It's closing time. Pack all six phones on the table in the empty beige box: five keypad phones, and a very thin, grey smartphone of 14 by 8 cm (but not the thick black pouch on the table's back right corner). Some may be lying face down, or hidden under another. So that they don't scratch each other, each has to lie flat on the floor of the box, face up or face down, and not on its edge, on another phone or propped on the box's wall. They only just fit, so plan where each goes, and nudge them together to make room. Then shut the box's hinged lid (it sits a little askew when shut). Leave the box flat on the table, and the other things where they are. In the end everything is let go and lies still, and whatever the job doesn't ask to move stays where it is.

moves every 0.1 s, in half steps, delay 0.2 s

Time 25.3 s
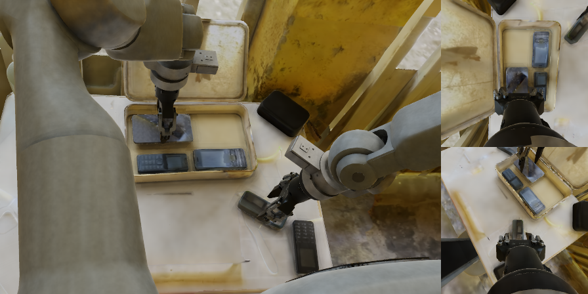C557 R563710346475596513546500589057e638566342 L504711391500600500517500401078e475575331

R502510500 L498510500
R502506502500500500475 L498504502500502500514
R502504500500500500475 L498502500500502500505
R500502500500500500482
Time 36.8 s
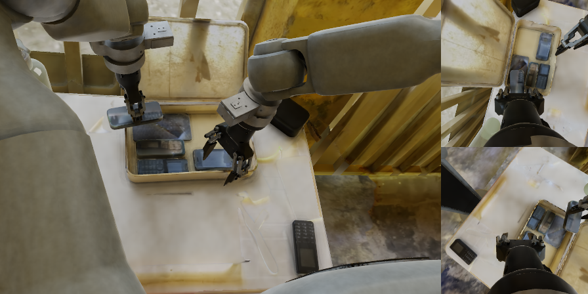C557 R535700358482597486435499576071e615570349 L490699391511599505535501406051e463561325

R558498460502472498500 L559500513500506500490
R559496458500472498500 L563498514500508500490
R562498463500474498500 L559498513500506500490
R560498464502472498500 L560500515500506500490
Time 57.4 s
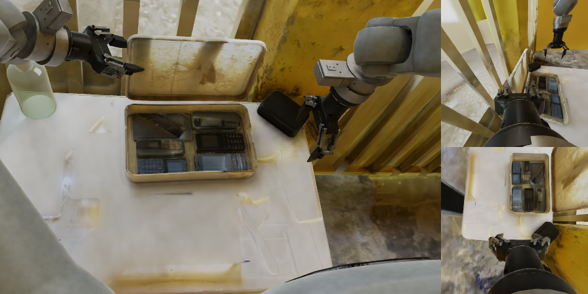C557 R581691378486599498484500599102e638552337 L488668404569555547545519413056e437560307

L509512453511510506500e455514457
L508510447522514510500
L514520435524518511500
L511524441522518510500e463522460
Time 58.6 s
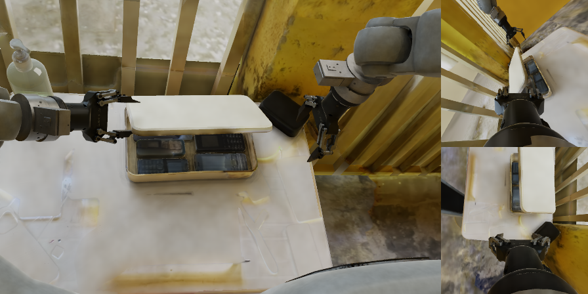C557 R581691378486599498484500599102e638552337 L492682378571551549505566425056e422567291

L508546481515506509500
L507546483515506509500
L506538489511504506500
L503530494506502503500
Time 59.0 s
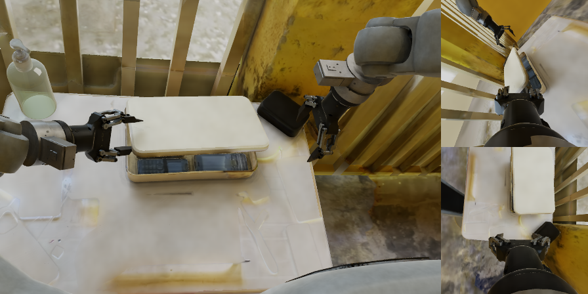C557 R581691378486599498484500599102e638552337 L494691373570550551496574433056e422573292

L497516495
L491506494
L480500486
L471502478
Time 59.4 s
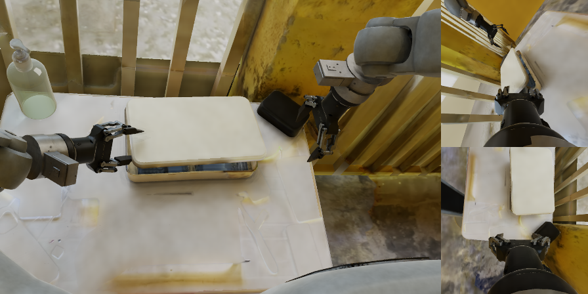C557 R581691378486599498484500599102e638552337 L494697372570550551493576436056e422577293

L462496473
L457492470
L453474469
L457456470
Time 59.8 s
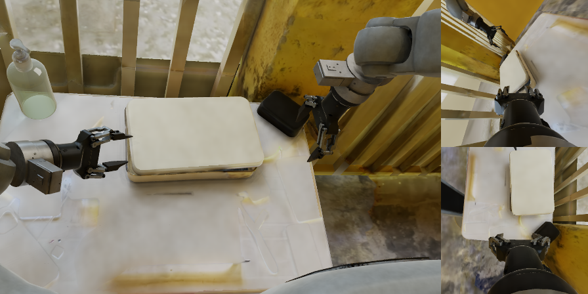C557 R581691378486599498484500599102e638552337 L487696367570550551492576436056e419576288

L468444476502500500540
L478442478502500498540
L488452486500500498534
L492464490500500500515
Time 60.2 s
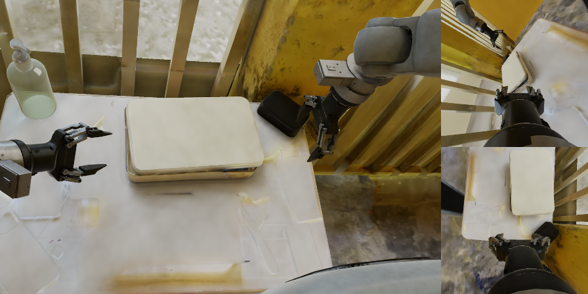C557 R581691378486599498484500599102e638552337 L479688361569550552492577436076e414571276

L499480496500500498505
L503494496
hold
hold
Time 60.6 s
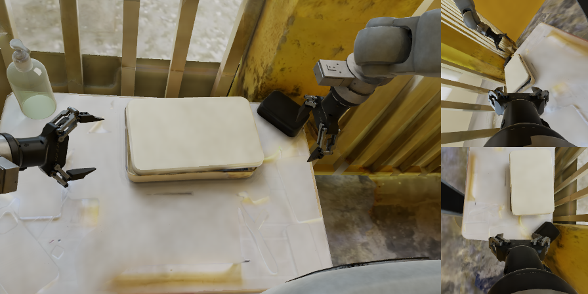C557 R581691378486599498484500599102e638552337 L477682360570550551492577436100e413569268

hold
hold
hold
hold
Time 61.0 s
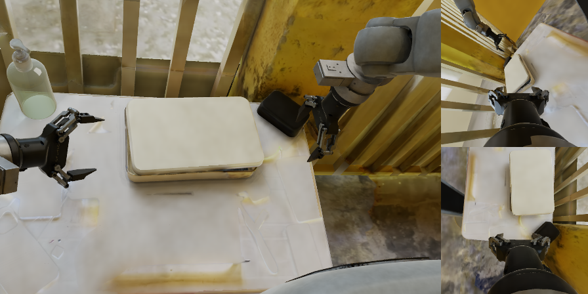C557 R581691378486599498484500599102e638552337 L477682360570550551493577436100e413569268

hold
hold
hold
hold
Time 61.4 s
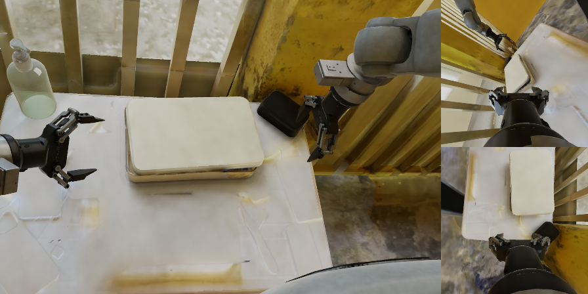C557 R581691378486599498484500599102e638552337 L477682360570549551493577436100e412569268

hold
hold
hold
hold
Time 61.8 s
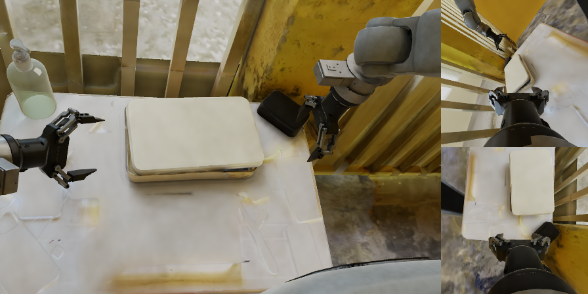C557 R581691378486599498484500599102e638552337 L477682360570549551493577436100e412569268

done
